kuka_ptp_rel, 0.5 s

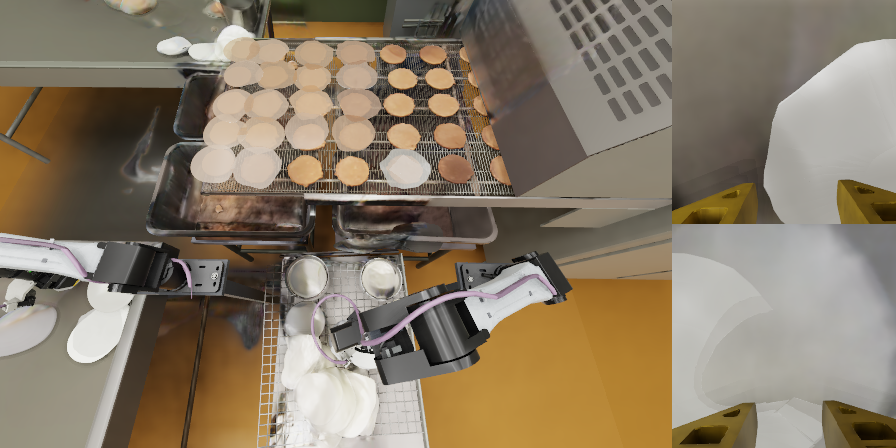R joints 109 159 64 14 -5 -26, -126 -52 107, -14 12 -98, 70 72 -1, 28. L joints 87 146 88 -32 0 -70, 22 787 225, 0 0 -100, 40 92 -1, 35. Camera -78 11 926, 36 1 -93, 1 -100 0

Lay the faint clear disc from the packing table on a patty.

R: PTP_REL {A1 -0.06, A2 -0.06, A3 -0.01, A4 -0.04, A5 -0.01, A6 0.02}
L: PTP_REL {A1 -0.05, A2 0.00, A3 -0.03, A4 -0.06, A5 0.00, A6 -0.05}
L: GRIP(33.6)
